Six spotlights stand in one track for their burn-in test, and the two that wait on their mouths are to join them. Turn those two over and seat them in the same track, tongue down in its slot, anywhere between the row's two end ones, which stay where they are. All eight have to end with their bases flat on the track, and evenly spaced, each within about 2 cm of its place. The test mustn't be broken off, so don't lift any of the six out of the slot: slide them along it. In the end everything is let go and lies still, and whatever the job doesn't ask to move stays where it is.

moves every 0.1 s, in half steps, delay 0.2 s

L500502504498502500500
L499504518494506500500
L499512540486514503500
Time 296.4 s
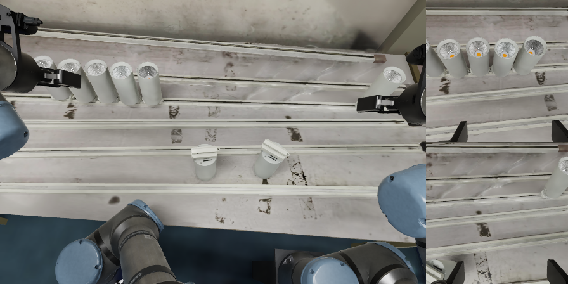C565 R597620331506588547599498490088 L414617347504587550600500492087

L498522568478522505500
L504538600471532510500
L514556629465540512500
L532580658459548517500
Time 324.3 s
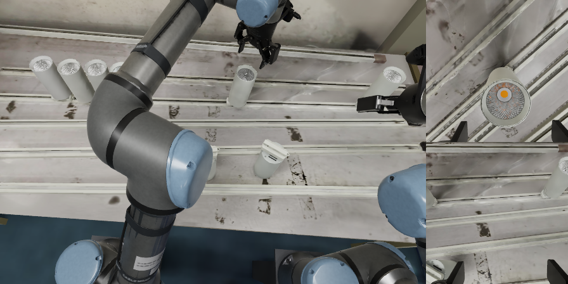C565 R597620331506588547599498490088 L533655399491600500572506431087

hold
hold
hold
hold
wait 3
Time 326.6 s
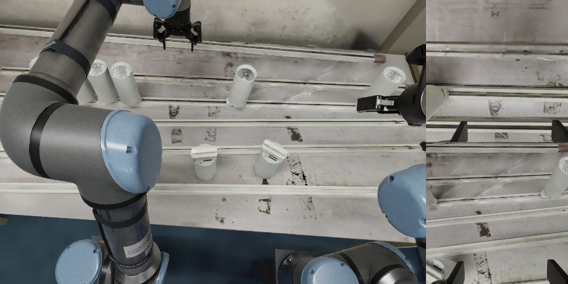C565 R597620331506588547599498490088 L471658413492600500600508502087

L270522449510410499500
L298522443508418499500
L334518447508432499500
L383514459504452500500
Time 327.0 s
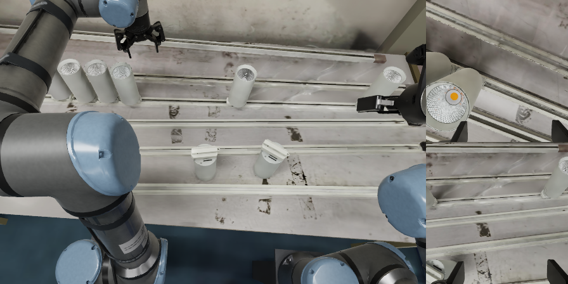C565 R597620331506588547599498490088 L438661408492600501590507543087

L428508473504470500500
L463504484502484500500
L482500493502492500500
L492498497
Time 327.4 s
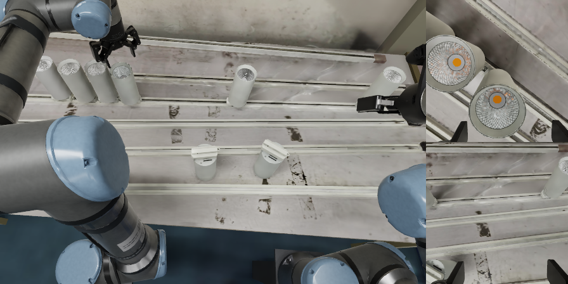C565 R597620331506588547599498490088 L425663403492600501580506560087

L496498498
hold
hold
hold
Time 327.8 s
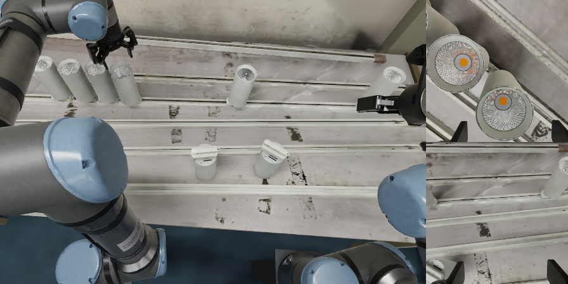C565 R597620331506588547599498490088 L423663403492600502579505561087

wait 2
L496532502
L490590503498500500500
L486620499
L486610499
L490580497
L494548498
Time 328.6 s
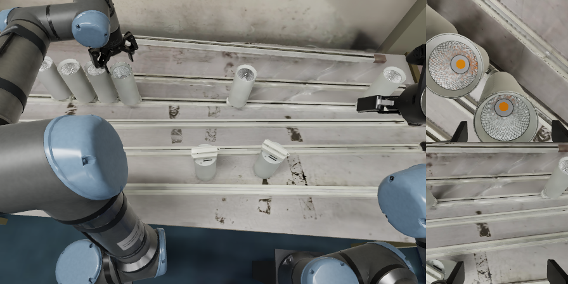C565 R597620331506588547599498490088 L422672403492600502579505561087

L496526498
L498514500
L498510500
L498506500
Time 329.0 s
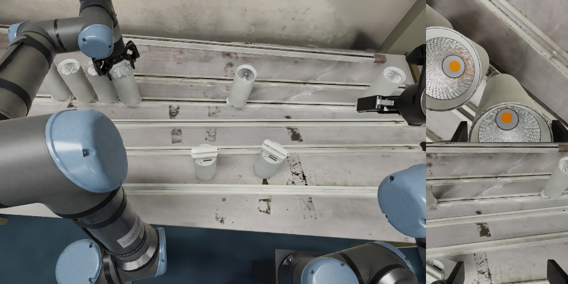C565 R597620331506588547599498490088 L422677403492600501579505561087

hold
hold
hold
hold
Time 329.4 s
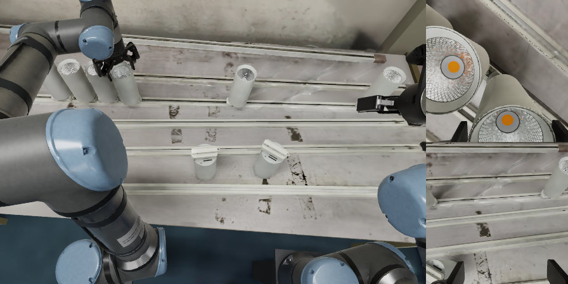C565 R597620331506588547599498490088 L422678403492600501579506561087

hold
L502498500500500500460
L502498500500500500460
L502496500500500500460
hold
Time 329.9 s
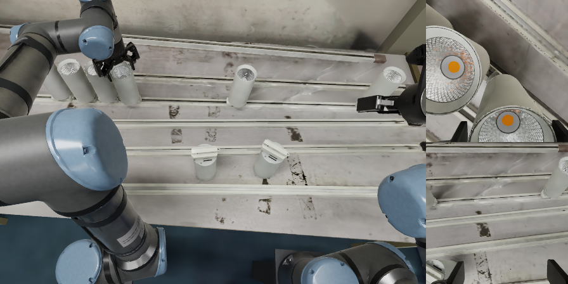C565 R597620331506588547599498490088 L422678403492600501579506561087

L500496500500500500460
L500496502500500500460
L510496501500500500460
L518496501
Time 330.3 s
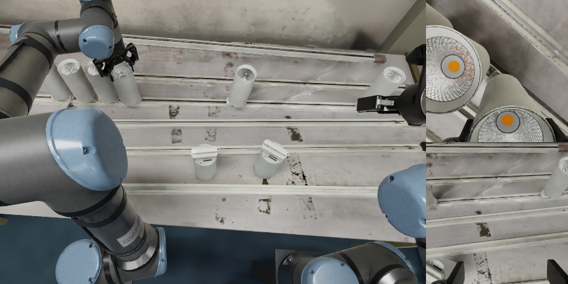C565 R597620331506588547599498490088 L422678403492600500579506561076

L530498500
L538500498
L544500497
L538502498
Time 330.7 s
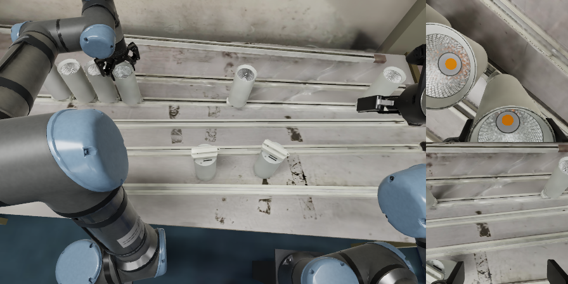C565 R597620331506588547599498490088 L424677403492600501579506561076

L540502497
L540502497
L544502499
L546502499
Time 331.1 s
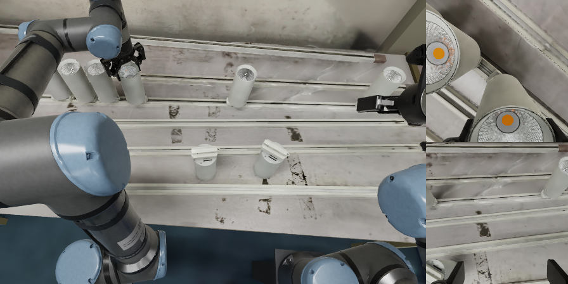C565 R597620331506588547599498490088 L429677403492600501579506561076

L546502499
L546504499
L546504497
L548504497
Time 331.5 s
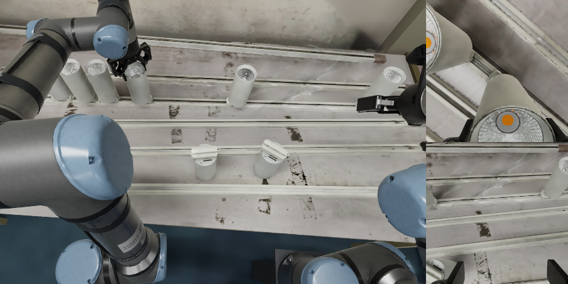C565 R597620331506588547599498490088 L434677402492600501579506561076

L548504497
L546502499
L546502499
L548502499
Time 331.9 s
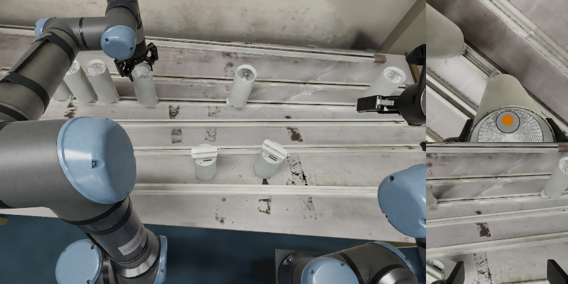C565 R597620331506588547599498490088 L439677402492600501579506561076

L548504499
L550504497
L546504497
L546504497
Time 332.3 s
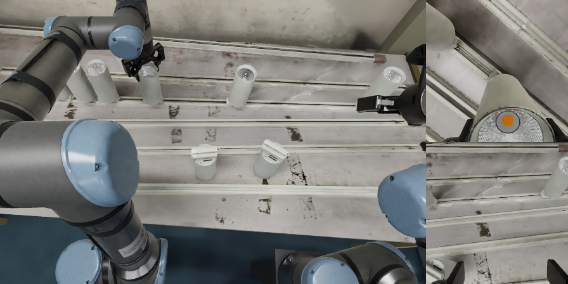C565 R597620331506588547599498490088 L446677402492600501579506561076

L546504499
L548504499
L550502499
L548502499
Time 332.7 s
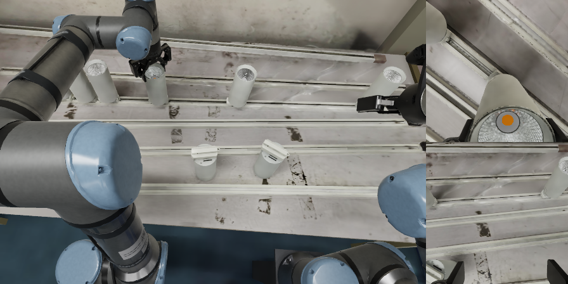C565 R597620331506588547599498490088 L452677402492600501579506561076

L548502497
L546504497
L548504497
L548504499
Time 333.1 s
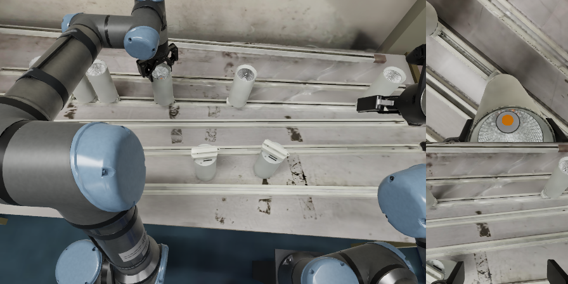C565 R597620331506588547599498490088 L457677402492600501579506561076

L546504499
L546504499
L546504499
L548504497
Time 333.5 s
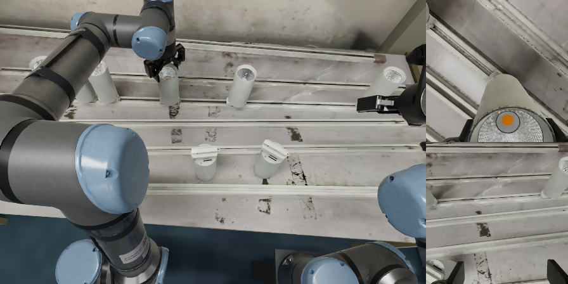C565 R597620331506588547599498490088 L462677401492600501579506561076

L550502497
L548502497
L546502499
L544504499
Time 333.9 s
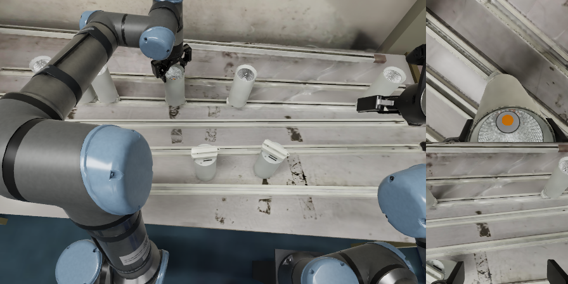C565 R597620331506588547599498490088 L469677401492600501579506561076

L542504499
L540504497
L538504498
L534504498
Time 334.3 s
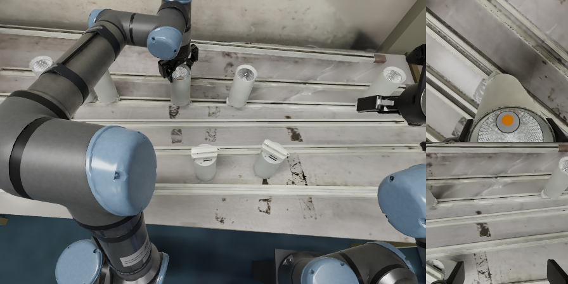C565 R597620331506588547599498490088 L474677401492600501579506561076

L530504498
L526504498
L524504498
L522504499
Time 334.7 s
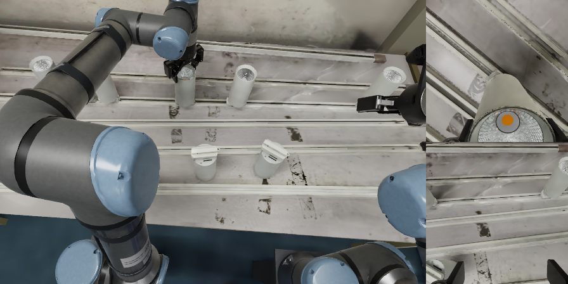C565 R597620331506588547599498490088 L478677401492600501579506561076

L520502501
L520502501
L518502499
L516504499
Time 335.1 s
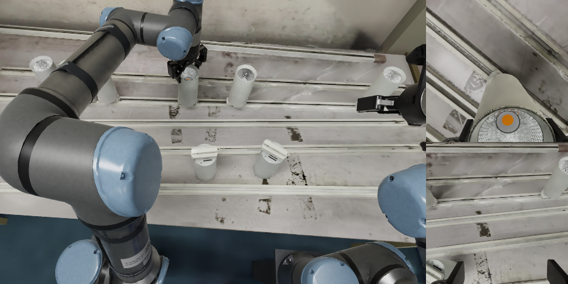C565 R597620331506588547599498490088 L481677401492600501579506561076

L514504499
L512504499
L512504499
L510504499
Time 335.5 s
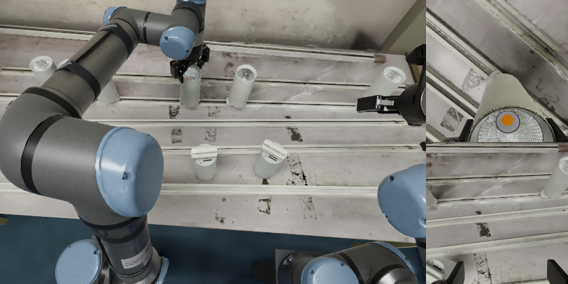C565 R597620331506588547599498490088 L483677401492600501579506561076

L510504499
L508504499
L508504499
L508504499
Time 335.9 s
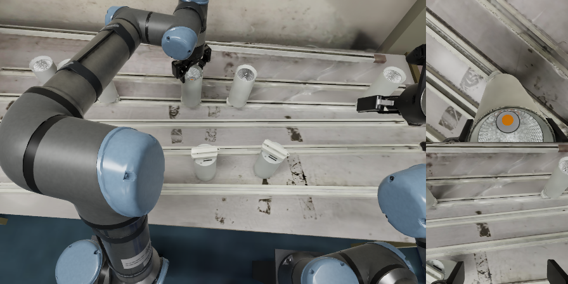C565 R597620331506588547599498490088 L484677401492600501579506561076

L508504499
L508502499
L508502499
L508502499
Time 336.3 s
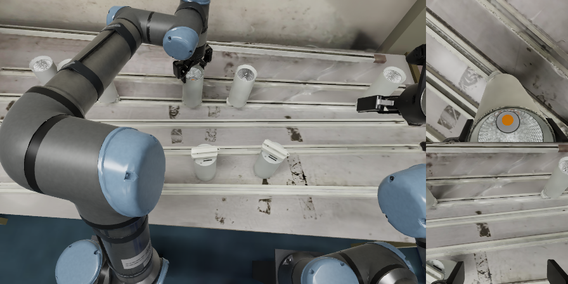C565 R597620331506588547599498490088 L485677401492600501579506561076

L510504499
L508504499
L506504500
L502504500
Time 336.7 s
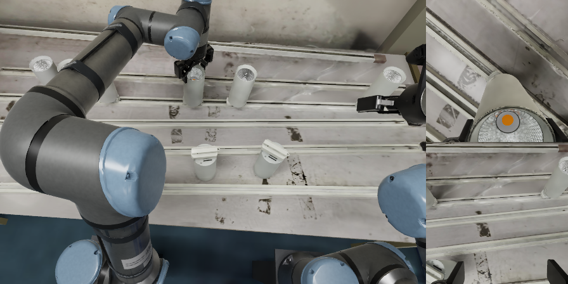C565 R597620331506588547599498490088 L486677401492600501579506561076

hold
hold
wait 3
L500502500500500500514
L500502500500500500512
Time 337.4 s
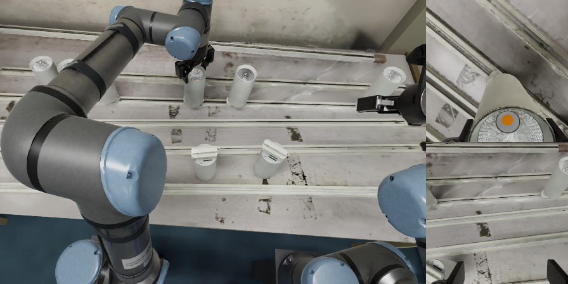C565 R597620331506588547599498490088 L486677401492600500579506561076

L500502500500500500512
L500502500500502500512
L502480500500502500511
L502458500
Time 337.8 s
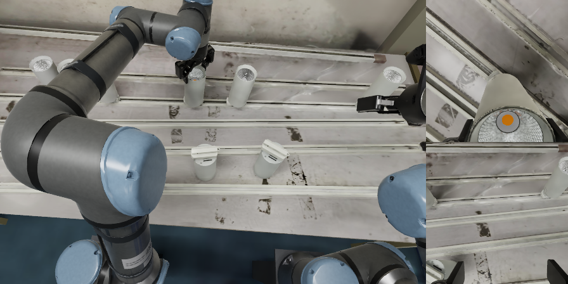C565 R597620331506588547599498490088 L486678401492600500579506561082

L506424500
L508392499
L510382499
L510380497
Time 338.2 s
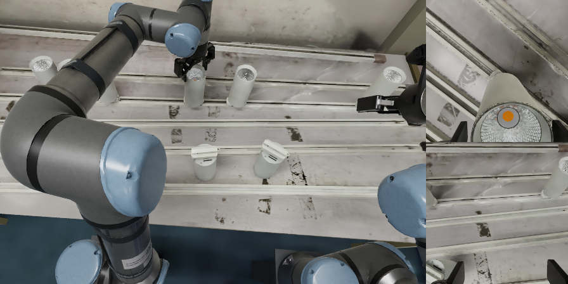C565 R597620331506588547599498490088 L486674401492600500579506561087

L510398497
L508416497
L506442498
L504462498
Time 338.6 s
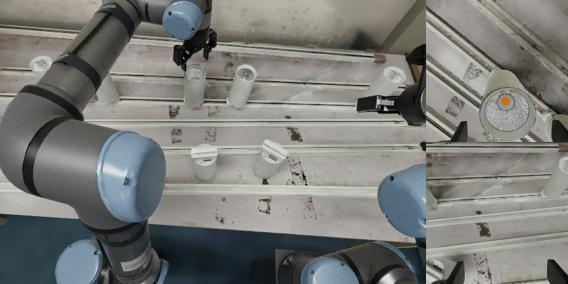C565 R597620331506588547599498490088 L487660401492600500579506560087

L502476498
L502484498
L502490500
L500496500
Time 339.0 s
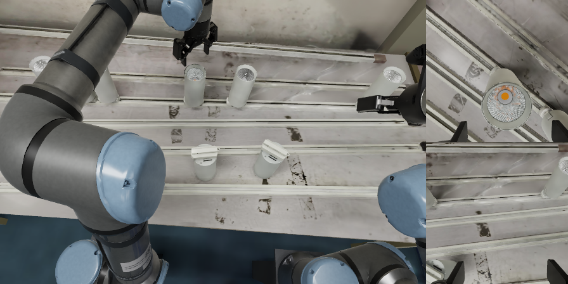C565 R597620331506588547599498490088 L488656401492600500579506560087

hold
hold
hold
hold
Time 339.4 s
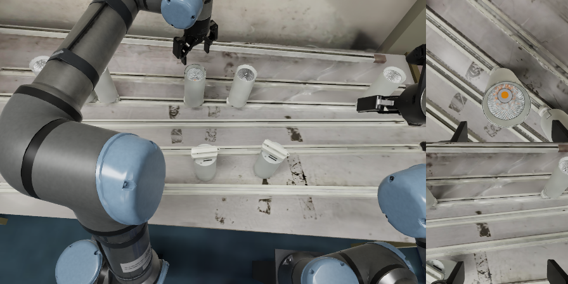C565 R597620331506588547599498490088 L488655400492600501579506561087

L500504500
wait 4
L476502508500496500500
L414508528500490500500
L321514550500480502500
L220522564502470502500
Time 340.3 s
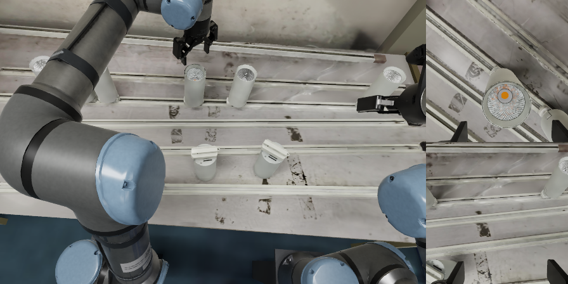C565 R597620331506588547599498490088 L487655401492600500579506561087

L253518554502474502500
L194522544502468502500
L269516525500478500500
L220520510500472500500
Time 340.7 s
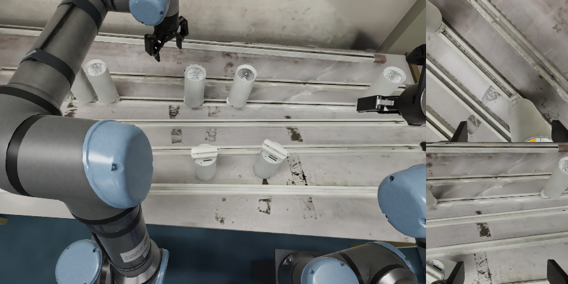C565 R597620331506588547599498490088 L458658408492600500572506569087

L288516502500480500500
L253520488500474500500
L252520476502474500500
L282518470502476500500
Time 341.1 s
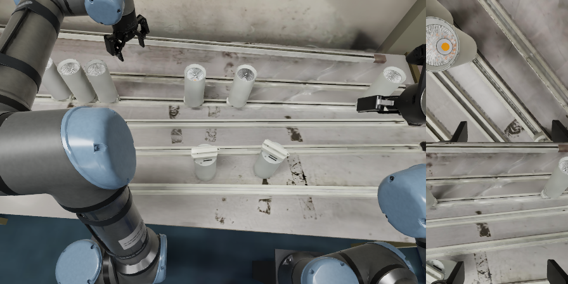C565 R597620331506588547599498490088 L431660410492600499565506576087

L338512474502484500500
L401506480500490500500
L447502489
L474500496
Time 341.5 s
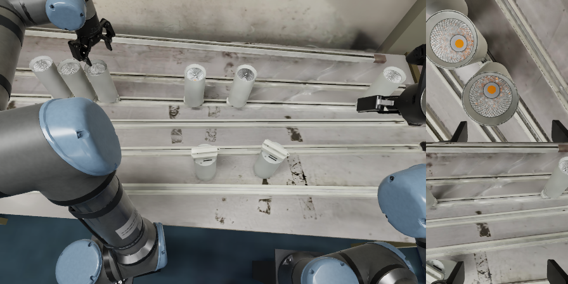C565 R597620331506588547599498490088 L404662407492600499557506582087

L488500497
L494500498
hold
hold
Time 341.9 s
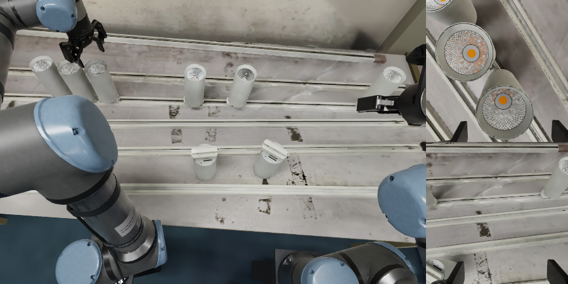C565 R597620331506588547599498490088 L401663406492600499557506582087

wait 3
L498530502
L492590499
L488620497
L488610497
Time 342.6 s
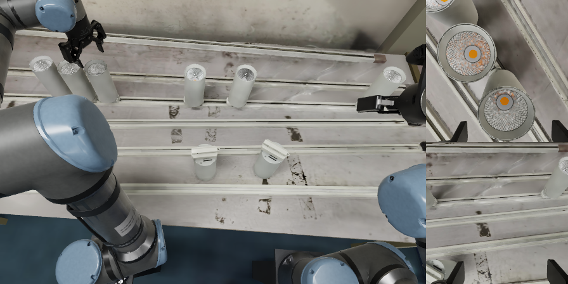C565 R597620331506588547599498490088 L401663406492600498557506582087

L492580497
L496548498
L498526498
L498512500
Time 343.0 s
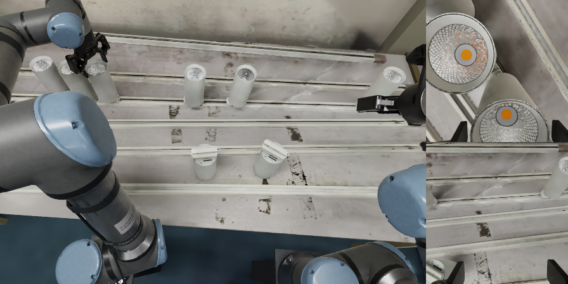C565 R597620331506588547599498490088 L399676406492600499557506582087

hold
L500496502
L500492502
L500492502
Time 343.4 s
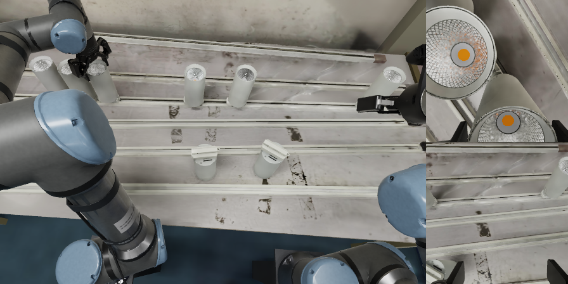C565 R597620331506588547599498490088 L399679405492600498557506582087

L500492502
L500494500
L502496500
hold
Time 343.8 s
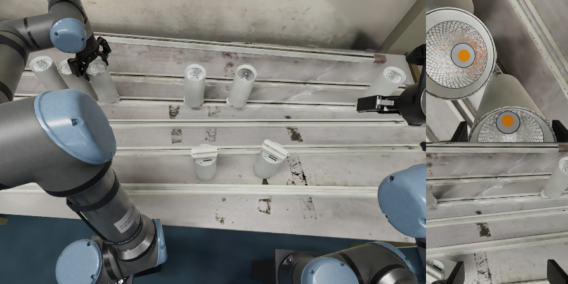C565 R597620331506588547599498490088 L399678406492600498557506582087

hold
hold
L500498500500500500460
L500500500500500500460
L500500500500500500460
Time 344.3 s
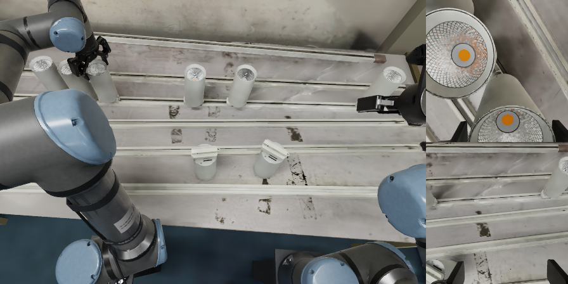C565 R597620331506588547599498490088 L399678406492600498557506582087

hold
L500498500500500500460
L500496500500500500460
L512496499500500500460
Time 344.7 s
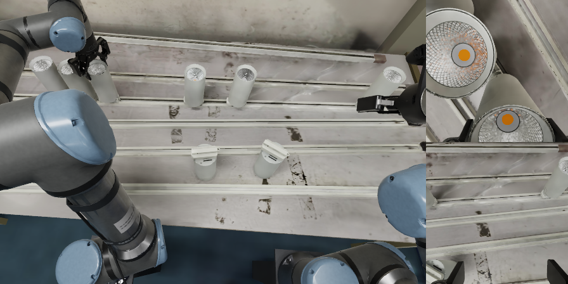C565 R597620331506588547599498490088 L399678406492600498557506582076

L524496498
L534496500
L542498499
L546500499
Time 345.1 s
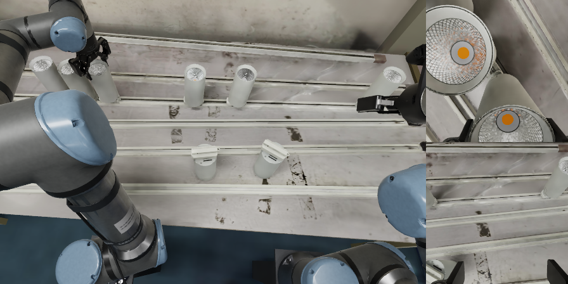C565 R597620331506588547599498490088 L401677406492600498557506582076

L548500497
L550500497
L540500497
L540500497
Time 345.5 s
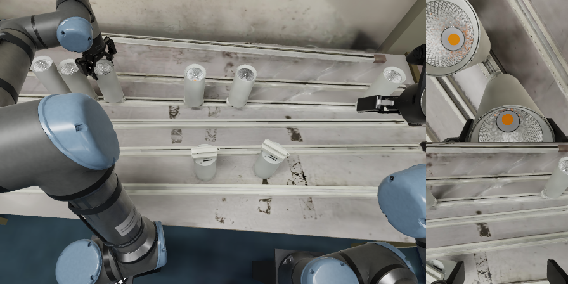C565 R597620331506588547599498490088 L406677406492600498557506582076

L540502497
L544502497
L546502497
L548500497
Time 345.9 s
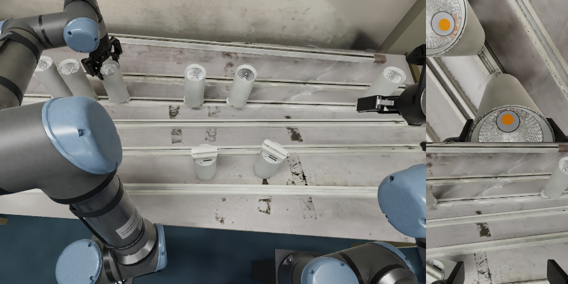C565 R597620331506588547599498490088 L411677405492600498557506582076

L548500497
L550500497
L538500498
L540500497
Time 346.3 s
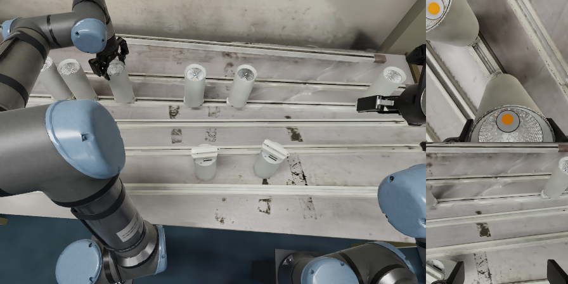C565 R597620331506588547599498490088 L416677405492600498557506582076

L540500497
L544500497
L546500497
L548500499
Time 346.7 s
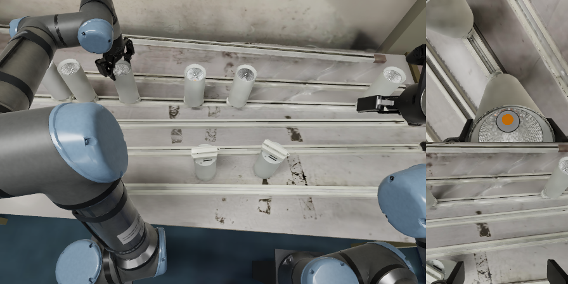C565 R597620331506588547599498490088 L422677405492600498557506582076

L548500499
L546500499
L538500500
L536500500
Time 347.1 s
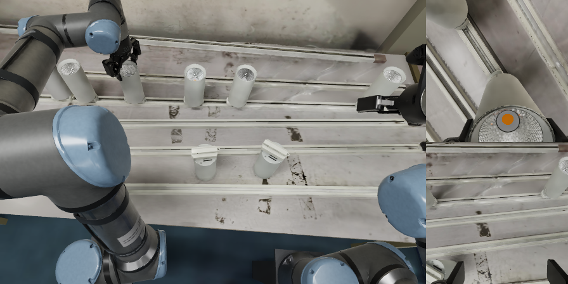C565 R597620331506588547599498490088 L428677404492600498557506582076

L532502500
L532502500
L530502500
L528502500
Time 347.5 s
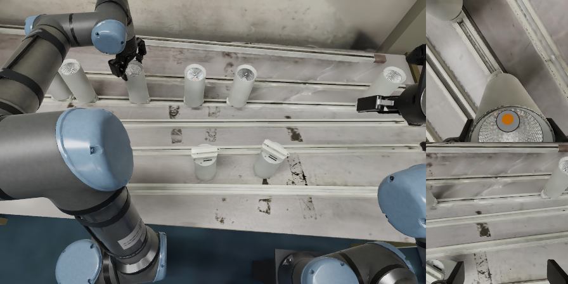C565 R597620331506588547599498490088 L432677404492600499557506582076

L524502500
L522502501
L520502501
L518502501
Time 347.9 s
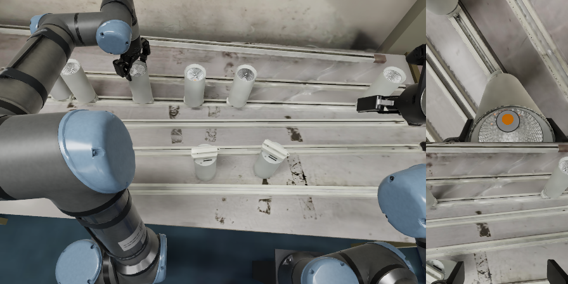C565 R597620331506588547599498490088 L435677404492600499557506582076

L516502501
L516502501
L514504501
L512504499
